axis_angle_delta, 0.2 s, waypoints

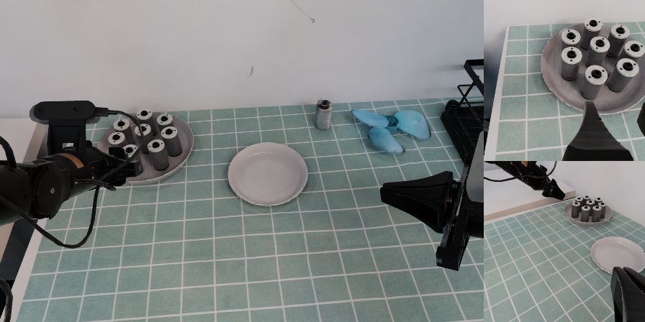R 298 -122 193, 49 81 -32, 85 -52 0, 0. L 449 262 109, 77 -6 -64, -8 -100 0, 38. Camera 18 36 566, 67 3 -74, -1 -100 -5

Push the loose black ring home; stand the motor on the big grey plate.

right position: 0.0 0.0 0.0; rotation: -0.37 -0.87 0.33 0.1
left position: -0.3 0.2 0.5; rotation: 0.99 -0.10 -0.14 0.2; gripper: 3.8
